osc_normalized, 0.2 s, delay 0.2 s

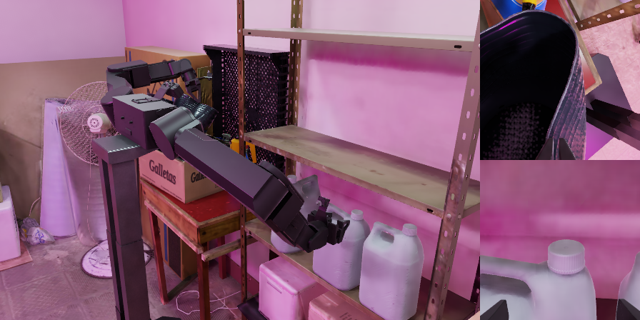R 401 -477 243, 99 12 0, 12 -99 0, 61. L 442 426 459, 11 -48 -87, -46 -80 38, 3. Camera -502 -1208 848, 55 76 -34, 81 -59 0

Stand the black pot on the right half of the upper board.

[-0.051, 0.204, 0.006, -0.189, -0.044, 0.096, -0.30, -0.112, -0.209, 0.117, -0.119, -0.177, -0.169, 1.00]
